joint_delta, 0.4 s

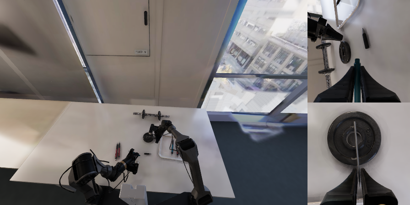R joints 25 131 -97 25 53 -69, 409 -36 22, 2 32 -95, 99 -16 -4, 6. L joints -55 95 -9 -21 -51 83, 233 94 69, 71 -45 -54, -52 18 -83, 9. Camera -100 -42 952, 71 4 -71, 6 -100 1

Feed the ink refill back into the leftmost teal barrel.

R504502497500503497494 L500500500500500500491
